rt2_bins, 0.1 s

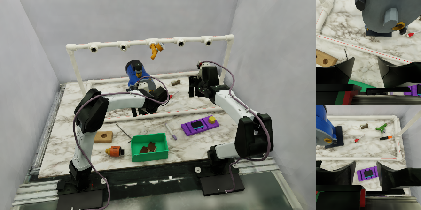R 334 -279 222, 87 2 -50, 2 -100 0, 66. L 334 16 127, 79 26 -55, 30 -95 -2, 77. Camera -425 22 886, 71 -9 -70, -12 -99 0

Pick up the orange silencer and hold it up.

0 128 128 128 128 128 128 60 122 134 129 118 135 135 25
